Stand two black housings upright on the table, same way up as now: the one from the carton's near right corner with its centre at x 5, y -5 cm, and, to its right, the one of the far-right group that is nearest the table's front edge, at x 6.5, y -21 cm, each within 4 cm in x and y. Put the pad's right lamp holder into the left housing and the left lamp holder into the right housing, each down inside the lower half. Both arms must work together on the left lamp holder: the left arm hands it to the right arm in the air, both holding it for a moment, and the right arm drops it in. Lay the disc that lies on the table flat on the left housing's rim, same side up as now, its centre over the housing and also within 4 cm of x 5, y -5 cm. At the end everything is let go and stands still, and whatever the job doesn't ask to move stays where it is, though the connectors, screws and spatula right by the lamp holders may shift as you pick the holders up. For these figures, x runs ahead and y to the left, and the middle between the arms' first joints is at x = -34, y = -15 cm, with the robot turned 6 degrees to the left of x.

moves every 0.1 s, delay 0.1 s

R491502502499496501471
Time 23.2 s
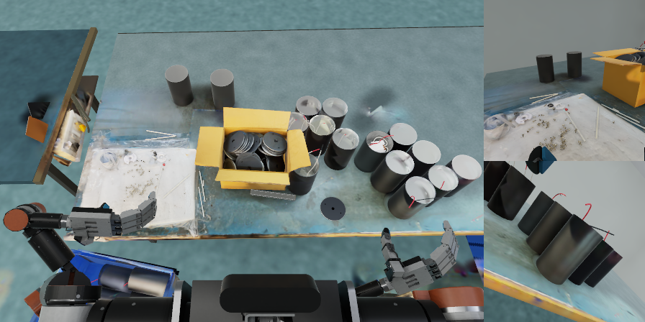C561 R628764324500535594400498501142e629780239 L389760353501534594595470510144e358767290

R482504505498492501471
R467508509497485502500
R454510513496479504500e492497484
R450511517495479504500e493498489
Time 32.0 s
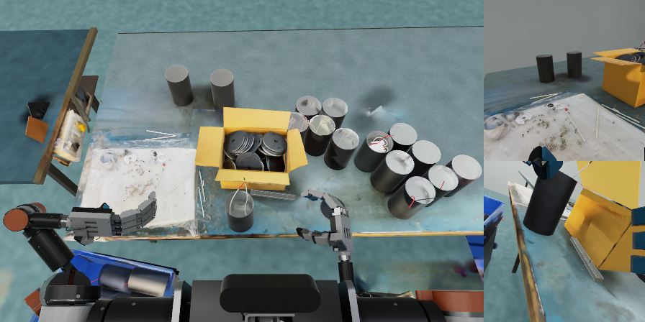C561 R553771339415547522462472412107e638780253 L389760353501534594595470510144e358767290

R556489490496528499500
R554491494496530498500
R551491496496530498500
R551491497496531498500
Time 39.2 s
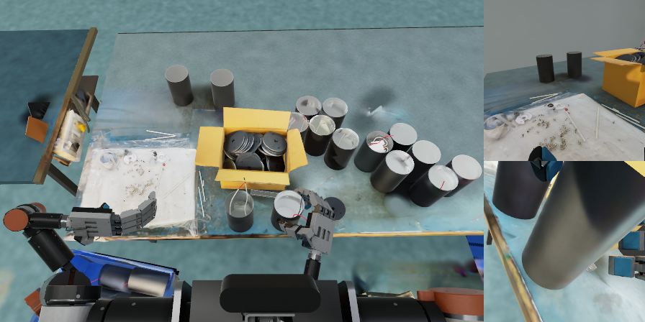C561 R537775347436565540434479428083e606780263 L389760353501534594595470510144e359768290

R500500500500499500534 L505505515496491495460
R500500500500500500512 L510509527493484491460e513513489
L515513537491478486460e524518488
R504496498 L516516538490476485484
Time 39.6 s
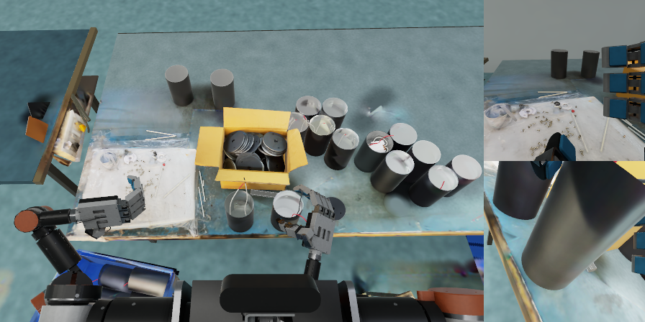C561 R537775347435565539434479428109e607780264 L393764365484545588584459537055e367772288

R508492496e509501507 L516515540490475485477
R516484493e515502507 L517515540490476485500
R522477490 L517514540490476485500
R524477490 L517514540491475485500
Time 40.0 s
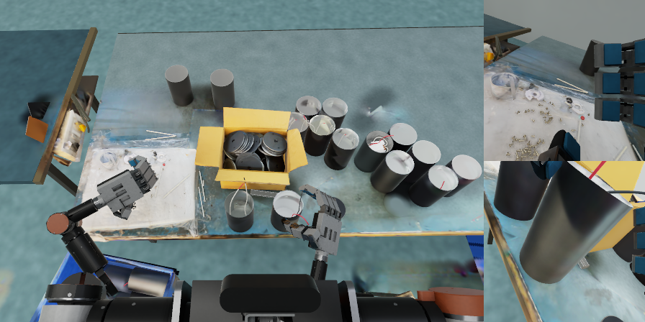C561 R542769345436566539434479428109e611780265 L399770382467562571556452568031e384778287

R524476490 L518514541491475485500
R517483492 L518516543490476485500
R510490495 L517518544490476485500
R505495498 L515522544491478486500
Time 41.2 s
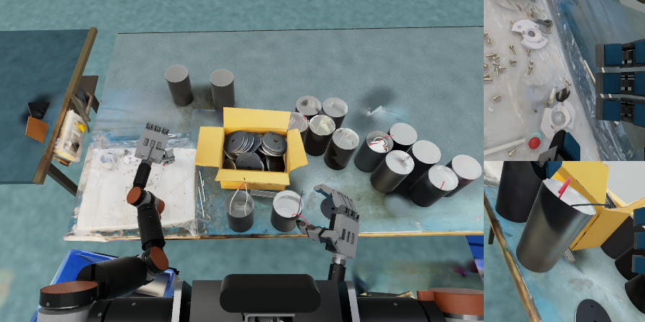C561 R552760340435565539434479428110e617781263 L411794426469594516469474591033e423764303

hold
hold
hold
hold
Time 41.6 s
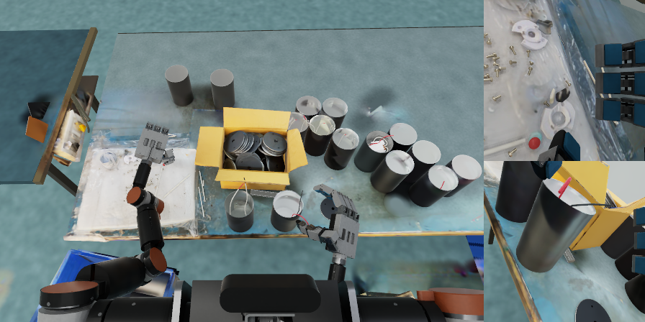C561 R552760340435565539434479428110e617781263 L411794426468593516469474591033e422765303

hold
L497502500500500499490
L494504500500500499490
L491508499
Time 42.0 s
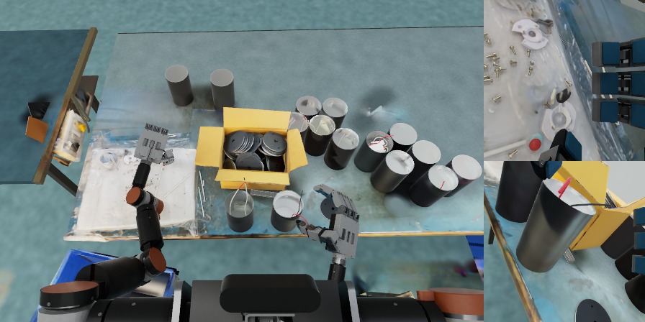C561 R552760340435565539434479428110e617781263 L410795426469594516469474591023e421765303

L489511499e483508498
L493508499e483508497
L498505499
L499503500
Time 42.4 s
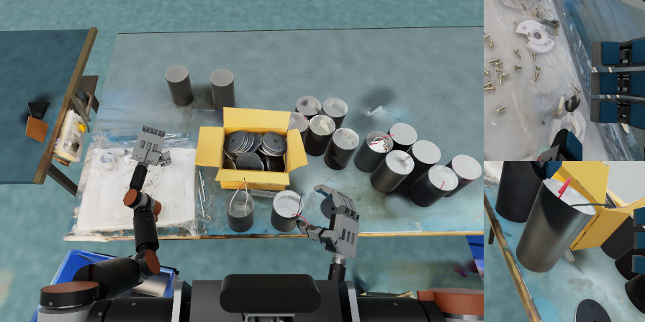C561 R552760340435565539434479428110e617781263 L406798426469594516469474591021e416767302

hold
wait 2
L500500500
L500501500
L500502500
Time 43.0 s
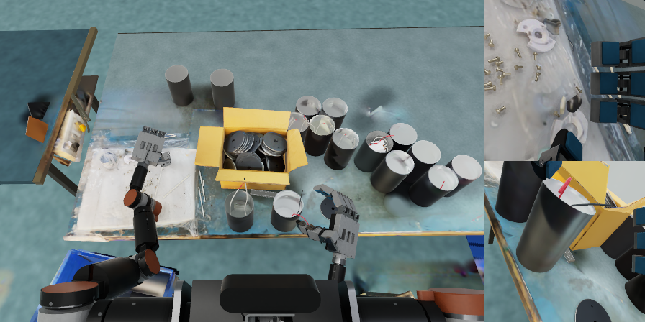C561 R552760340435565539434479428110e617781263 L406799426469594516469474591021e416767302

L501502500
L501503500e492503498
L500502500e490504498
L500502500
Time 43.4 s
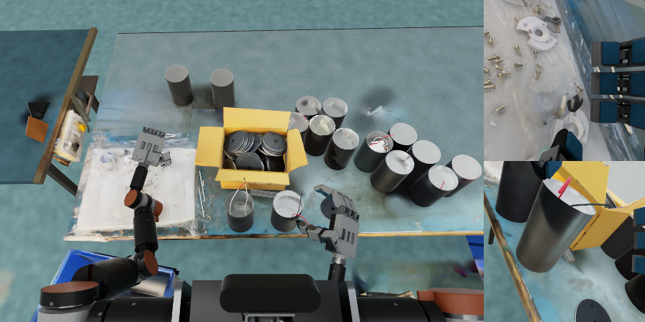C561 R552760340435565539434479428110e617781263 L406800426469594516468474591021e415768302

L500503500
L501503500
L500500500
L500500500
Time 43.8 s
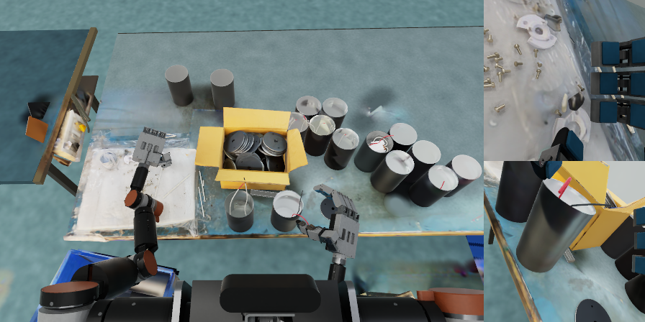C561 R552760340435565539434479428110e617781263 L407800426469594516469474591021e414768302

hold
hold
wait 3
L502501504
L503501509
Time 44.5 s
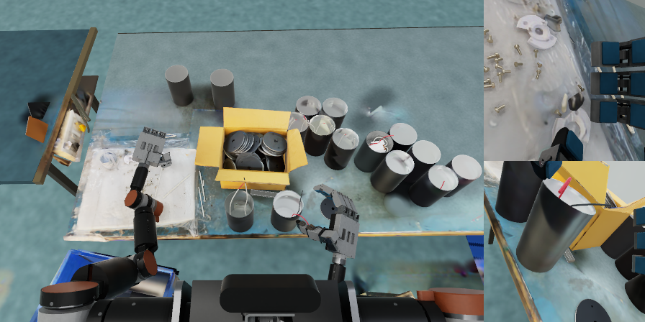C561 R552760340435565539434479428110e617781263 L407800427469594516469474591021e414767303

L506500517
L509500523
L508499518
L506498512
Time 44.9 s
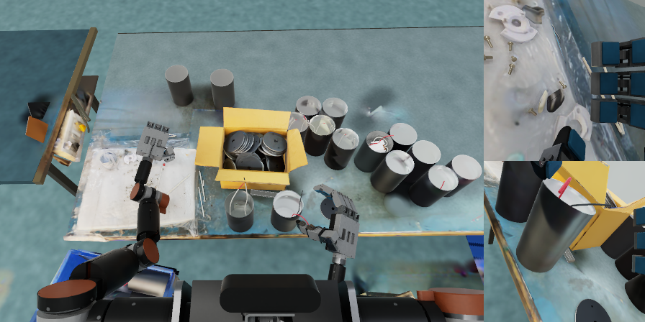C561 R552760340435565539434479428110e617781263 L409801434469594516469473591020e416760310

L503495506
L501492502e494504497
L500496500e494505497
hold
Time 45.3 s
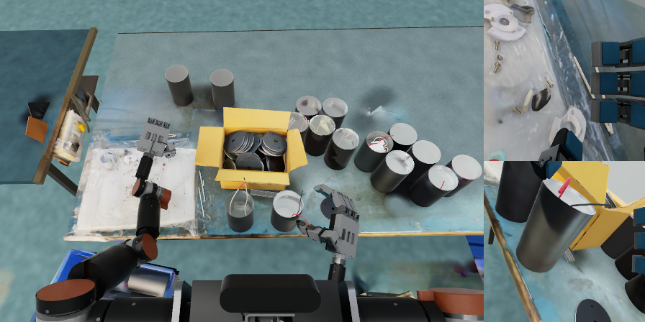C561 R552760340435565539434479428110e617781263 L410799436469594516468474591022e415758312

hold
hold
L500501498499499497530
L500500496497499495530
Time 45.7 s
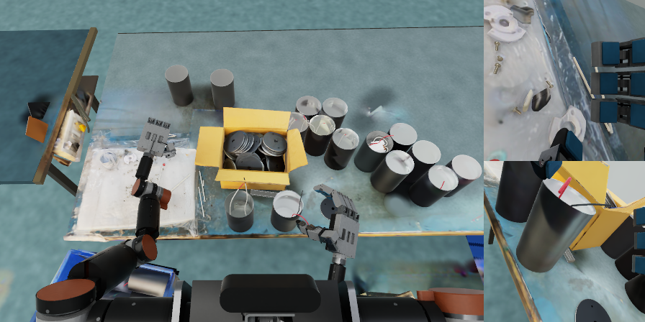C561 R552760340435565539434479428110e617781263 L410798436470594516468475591030e414759312

L501500493495498491512
L500500491493497487500
L499504494489498491500
L498509498486499495500
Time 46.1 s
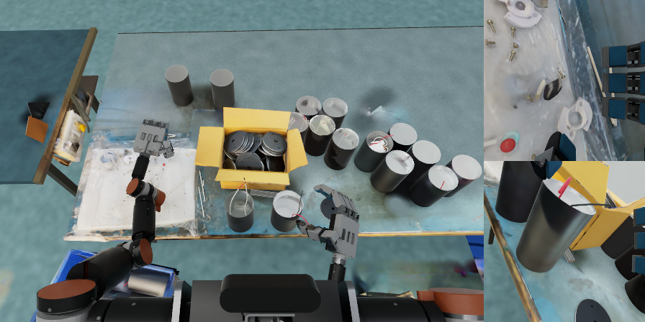C561 R552760340435565539434479428110e617781263 L411799433487599505462491592049e410761310

L497506500490500498500
L495504501494501501500e476491509
L498502501497501500500
L498499501
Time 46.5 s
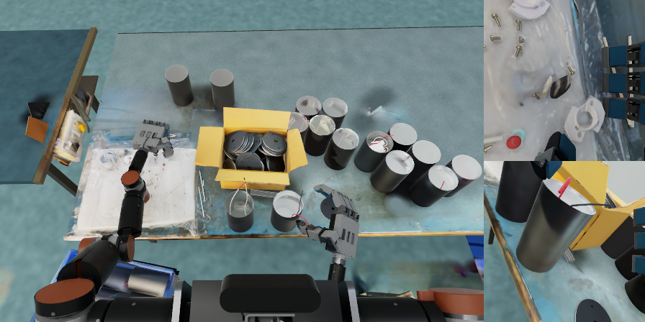C561 R552760340435565539434479428110e617781263 L411802433492599491462506592050e398759314

hold
hold
L500501500
hold
L501502500
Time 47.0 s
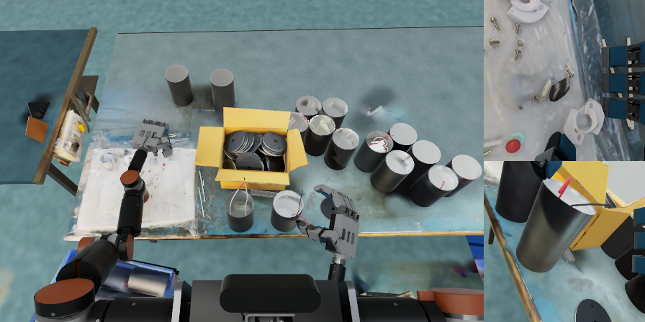C561 R552760340435565539434479428110e617781263 L411802433491599491462505592050e398758314

L500503500
L500503500
L500503500499499500500
L500500500500500500500
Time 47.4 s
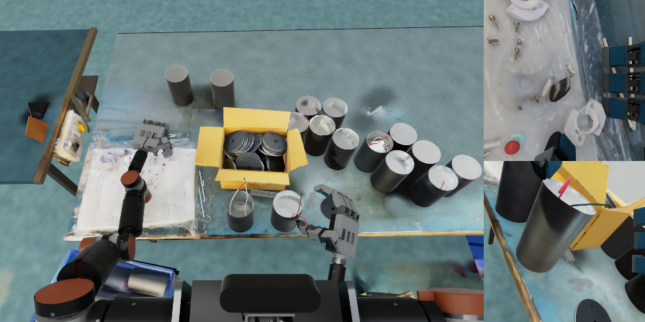C561 R552760340435565539434479428110e617781263 L411803433491599490462506592050e399758314

L500500500500500500500
hold
hold
hold
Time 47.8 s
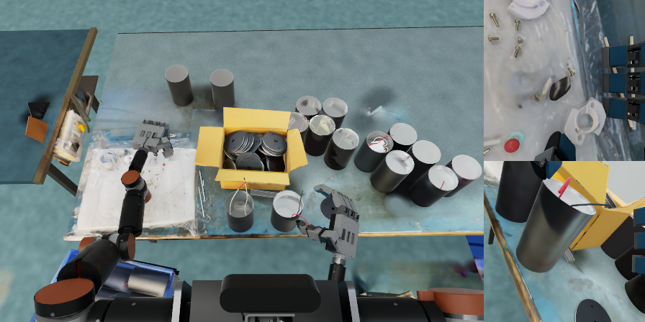C561 R552760340435565539434479428110e617781263 L411803433492599490461506592050e399758314

L500502497500500501493
L501503495500501501493
L501503496500501501485
L500502498500500501486
L499500499506500502500
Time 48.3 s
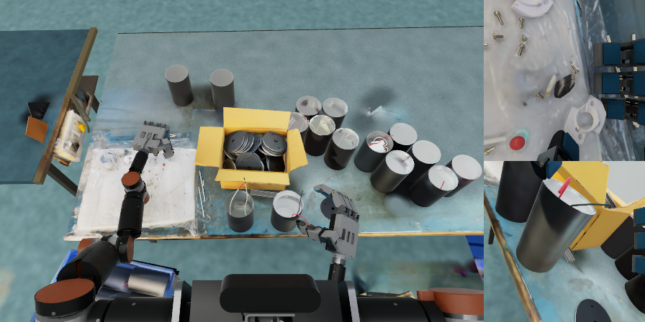C561 R552760340435565539434479428110e617781263 L411803432491599490462506592032e399760312

L499498499513500503500
L503499498513499501500
L503499498513499501500
L501500498507499500500
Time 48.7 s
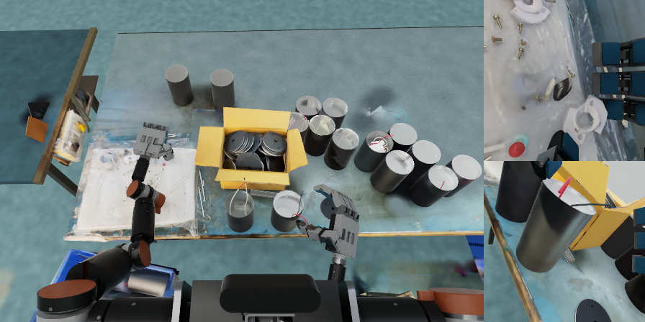C561 R552760340435565539434479428110e617781263 L411801432485598509462486592031e410763309

L501502498
hold
hold
L500499500501500501470
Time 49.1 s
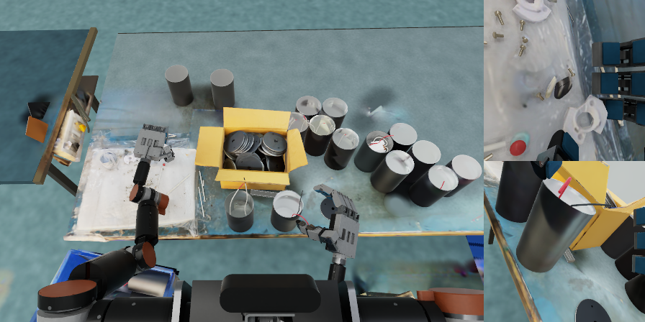C561 R552760340435565539434479428110e617781263 L411801431486598512462483591031e414763307

L500498500502500501470
L500497499
L499495499
L499491500
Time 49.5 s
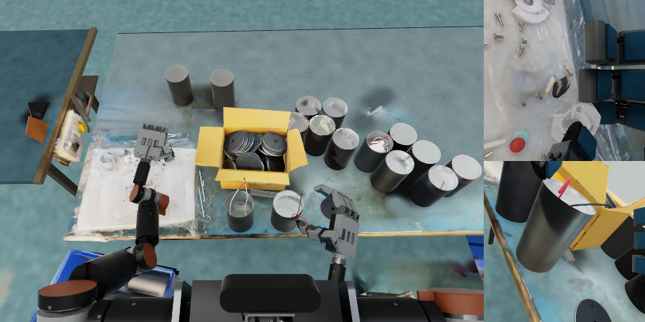C561 R552760340435565539434479428110e617781263 L411800431485598514462482591000e414764307

L499487500
L499484500
L499482500
L499490500e486504498
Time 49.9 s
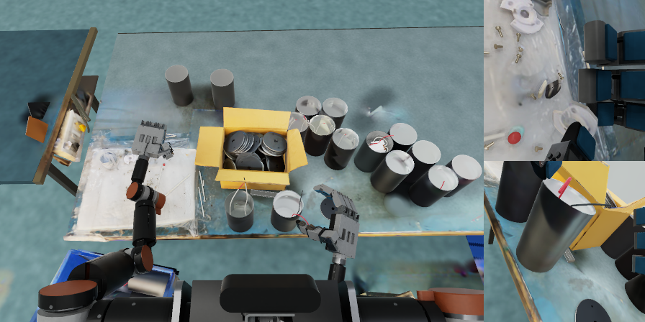C561 R552760340435565539434479428110e617781263 L412793431486598514462482591000e411765306

L498499500e492502499
hold
hold
hold
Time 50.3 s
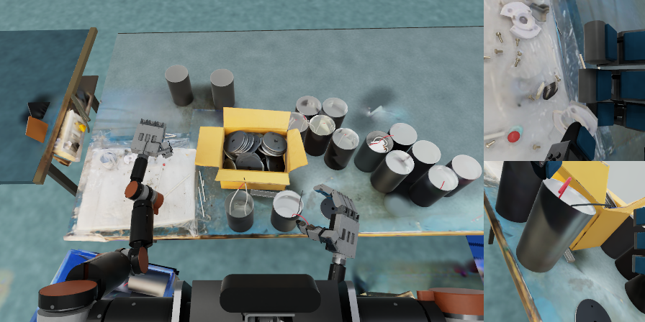C561 R552760340435565539434479428110e617781263 L411792431485598514462481591000e407766305

L500495499503504504500
L501491499506507508500
L502484497510512514500
L504476495514518517500
L510473490515521517500
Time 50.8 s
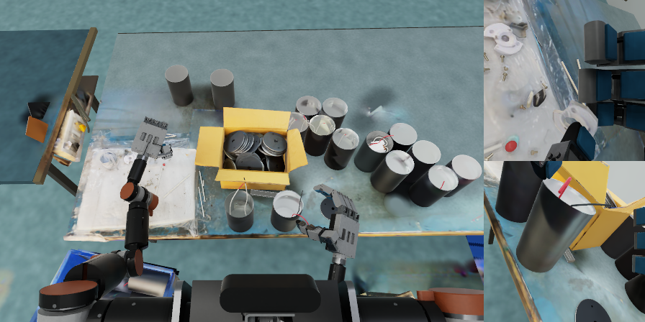C561 R552760340435565539434479428110e617781263 L413785430473591530481464592000e402768303

L517471487515522516500
L526469480514523512500
L533465474512525507500
L536466471509524503500
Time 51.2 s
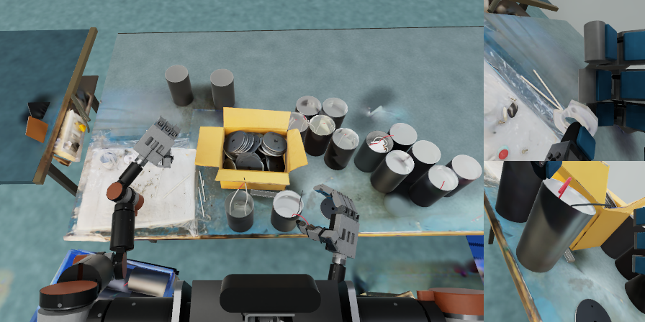C561 R552760340435565539434479428110e617781263 L423771422473575560522444580000e390769303

L538466470506523501500
L538467468504522499500
L537467467502520497500
L537469466500520496500
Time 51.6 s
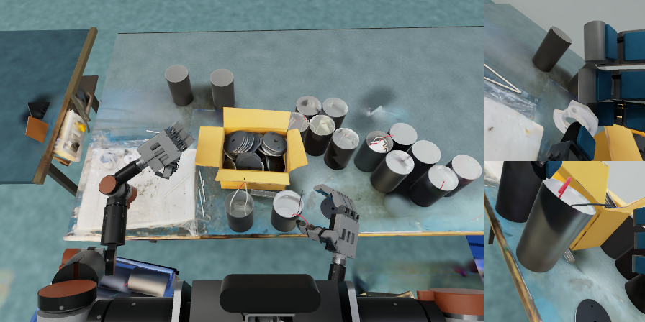C561 R552760340435565539434479428110e617781263 L443754405501570571550438560000e384764306

L538469466500520496500
L538470464499519498500e509489513
L538472462497519499500
L538475461498519500500
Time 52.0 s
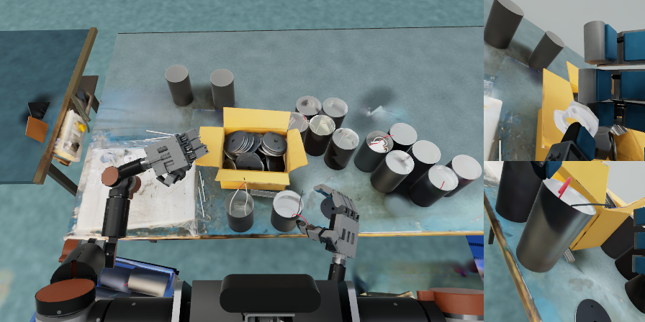C561 R552760340435565539434479428110e617781263 L458743390522572566563438547000e386760311

L539478459498519502500
L540486458499518506500
L541493457501518509500
L539507457504518513500
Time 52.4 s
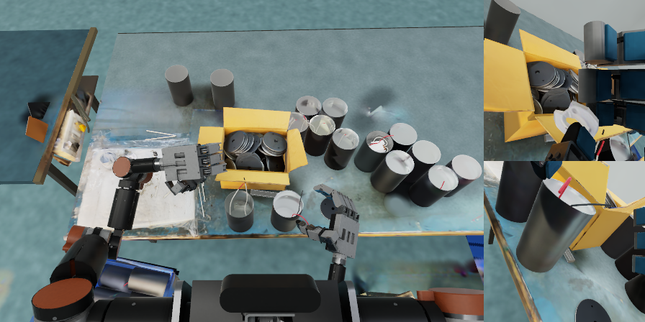C561 R552760340435565539434479428110e617781263 L475736371535576555578444528000e391753317

L537519459507517516500
L530533466511515519500
L523545472516514520500
L522540486512510513500
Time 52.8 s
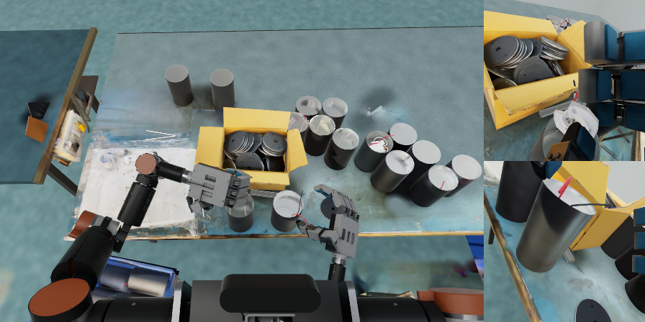C561 R552760340435565539434479428110e617781263 L489749354528577558594466500000e397747321

L522532498507505507500
L516520500503502504500
L510509501e513502498
L505504502e508503498
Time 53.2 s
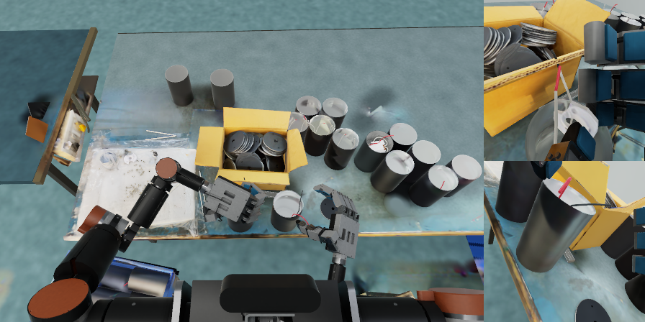C561 R552760340435565539434479428110e617781263 L497761352524574563597477490000e403746321

hold
hold
hold
L500499500500500499535
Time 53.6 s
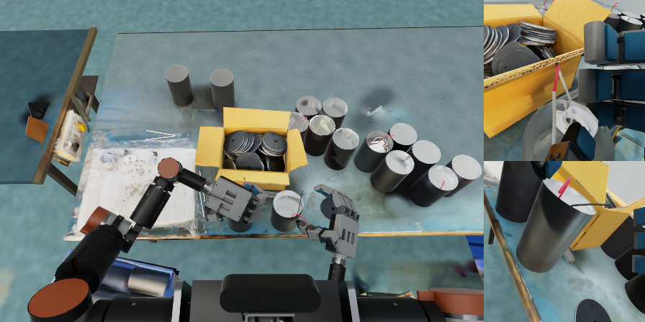C561 R552760340435565539434479428110e617781263 L498762353524574563597477490000e405746320

L500499500500500499535
L500500500500500500518
hold
hold
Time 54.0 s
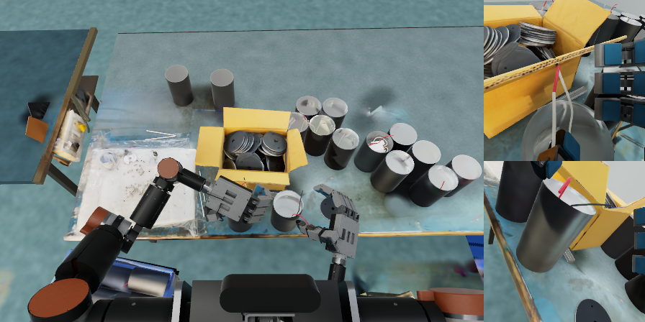C561 R552760340435565539434479428110e617781263 L498761353524574563597476490031e405746320

hold
hold
hold
L495495498
L490490496
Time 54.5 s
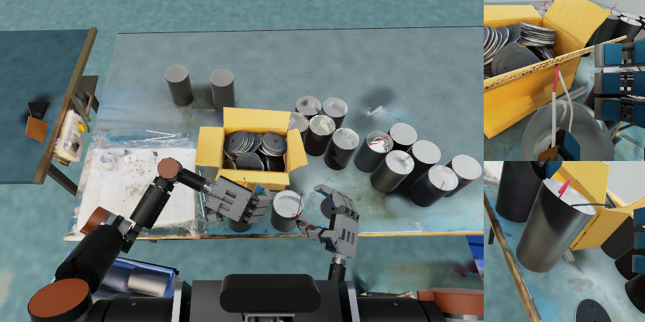C561 R552760340435565539434479428110e617781263 L497761352525574563597476490031e404746320

L476482495498500499500
L464476494496501498500
L453479501494499498500
L445482506491498498500
